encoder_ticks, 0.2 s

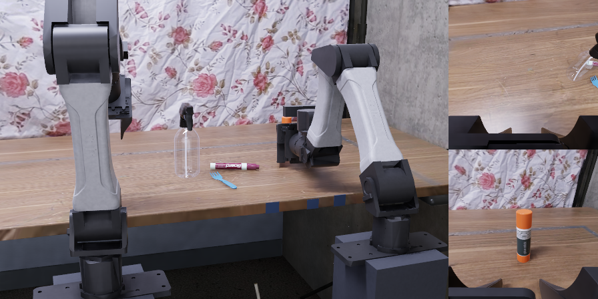R joints -4 131 55 70 5 0, 546 -304 14, 98 -16 -10, -16 -99 1, 55. L joints -10 77 62 -29 -1 -1, 353 189 153, 71 -11 -70, -15 -99 0, 46. Camera -797 310 430, 92 -29 -26, -30 -95 0
2000,3536,2674,2846,2109,2048,55,1935,2929,2753,1720,2036,2038,46

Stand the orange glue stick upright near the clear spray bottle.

1997,3566,2734,2831,2107,2039,55,1972,2905,2738,1692,2087,2089,45
